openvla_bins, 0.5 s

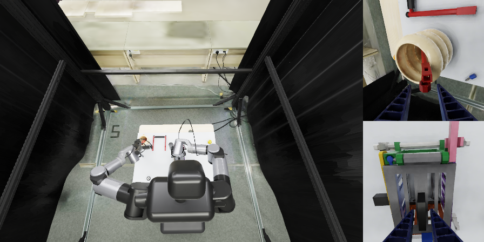R -20 325 1312, 0 41 91, 100 -2 1, 25. L -381 209 1335, -2 -11 99, -1 99 11, 40. Camera 1440, 1 -42 -91

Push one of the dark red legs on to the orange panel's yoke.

128 128 128 128 128 128 64 128 128 134 128 128 128 95
